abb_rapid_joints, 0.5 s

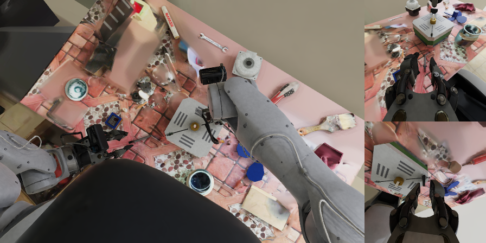R joints -8 -82 -17 -71 -2 25 67, 393 2 98, 1 -1 -100, 68 -73 1, 23. L joints 73 -28 8 -100 38 30 49, 194 191 79, 77 -54 -34, -57 -82 0, 23. Camera 198 8 1078, 13 8 -99, 54 -84 0
T_ROB_R: MoveAbsJ [-8.3,-82.5,-16.6,-71.0,-2.4,25.4,66.7], vmax, fine, tool0;
T_ROB_R: g_MoveTo 23.2;
T_ROB_L: MoveAbsJ [72.8,-28.2,8.1,-99.8,37.5,30.1,48.7], vmax, fine, tool0;
T_ROB_L: g_MoveTo 23.4;

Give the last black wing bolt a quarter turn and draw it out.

T_ROB_R: MoveAbsJ [-11.2,-83.5,-16.6,-67.9,-2.4,25.8,64.7], vmax, fine, tool0;
T_ROB_R: g_MoveTo 0.0;
T_ROB_L: g_MoveTo 24.0;
